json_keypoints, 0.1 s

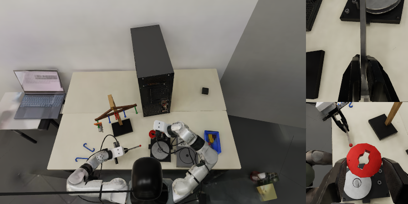R 276 -27 254, 12 73 -67, 99 -15 1, 46. L 239 146 98, 40 -68 -61, -92 -28 -29, 7. Camera -83 -37 1147, 53 2 -85, -1 -100 -3
{"right": {"points": [261.7, -114.3, 334.8, 243.0, -21.7, 253.7, 308.4, -31.7, 254.2]}, "left": {"points": [191.1, 228.5, 170.8, 226.9, 142.5, 93.9, 251.8, 150.1, 101.9]}}

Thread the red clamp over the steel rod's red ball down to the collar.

{"right": {"points": [259.6, -104.1, 371.8, 270.3, -15.5, 290.9, 290.5, -20.4, 290.9]}, "left": {"points": [185.1, 222.3, 164.4, 232.2, 133.3, 98.3, 249.9, 140.5, 104.3]}}
